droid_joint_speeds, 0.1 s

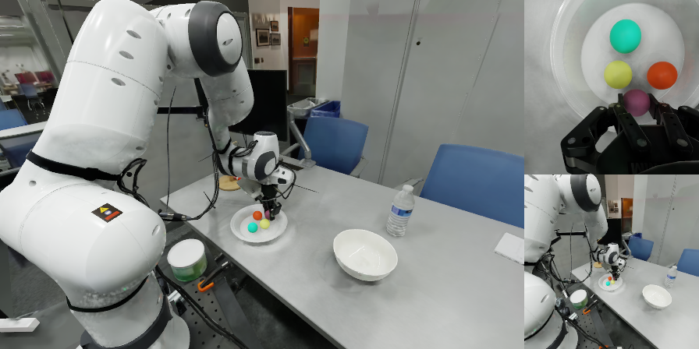R joints 31 38 -1 -123 1 161 32, 473 283 34, -1 1 -100, 3 100 1, 39. Camera 92 -326 625, 44 75 -49, 84 -54 -6

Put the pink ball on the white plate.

[-0.04, 0.00, 0.03, -0.01, -0.05, 0.01, 0.04, 0.78]
